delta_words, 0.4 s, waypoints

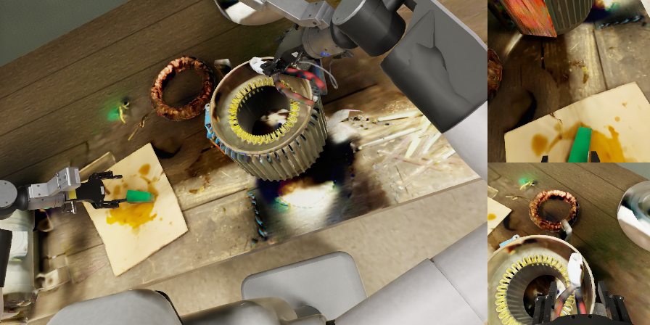R -127 574 427, -62 67 40, 53 -1 85, 54. L -599 758 240, 50 82 26, 20 18 -96, 58. Camera 858, -30 90 33, 95 31 0

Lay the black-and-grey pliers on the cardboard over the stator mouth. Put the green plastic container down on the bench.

R left 10 down 4 away 8 tipright 1 close 2 L right 1 down 6 near 12 cw 3 close 2
